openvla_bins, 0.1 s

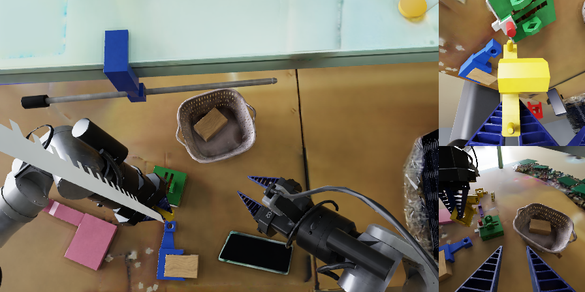R 58 87 713, -73 -39 57, 57 -80 18, 38. L -121 153 742, 39 44 81, 68 -73 7, 16. Camera 924, 0 -24 -97

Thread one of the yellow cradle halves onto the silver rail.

125 130 130 134 134 124 93 138 122 125 130 130 123 0
